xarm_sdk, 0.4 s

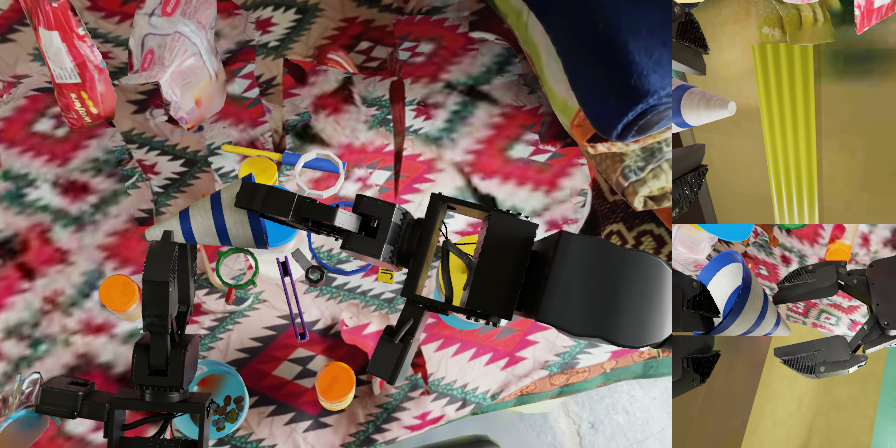R 409 34 298, 54 81 -22, -8 31 95, 3. L 409 122 257, 89 -29 35, -35 4 94, 62. Camera 158 6 865, 34 -8 -94, -23 -97 0
right.set_servo_cartesian([408.6, 33.6, 298.0, 102.9, 13.5, 149.3])
right.set_gripper_position(30)
left.set_servo_cartesian([408.8, 122.2, 257.4, 69.7, -3.8, 73.7])
left.set_gripper_position(642)

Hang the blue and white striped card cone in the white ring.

right.set_servo_cartesian([404.4, 20.8, 306.0, 104.6, 16.4, 151.9])
right.set_gripper_position(0)
left.set_servo_cartesian([385.7, 132.0, 243.7, 71.4, -3.7, 73.6])
left.set_gripper_position(679)
